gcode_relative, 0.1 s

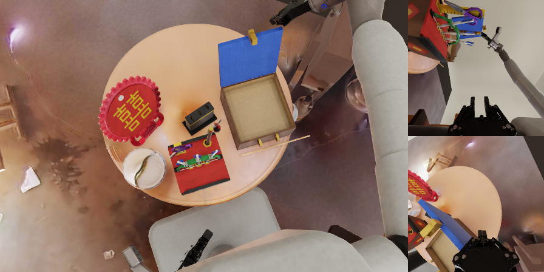R 594 -349 255, 28 50 -82, 56 -78 -28, 0. L 115 26 255, 58 -82 -1, 8 5 100, 20. Camera 141 28 1176, 22 -8 -97, -35 -94 0

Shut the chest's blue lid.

T1 G91 G1 X-8.9 Y4.5 Z1.1 A0.2 B0.2 C-0.1 S0.0
T2 G91 G1 X0.0 Y0.0 Z0.0 A0.0 B0.0 C0.0 S19.9
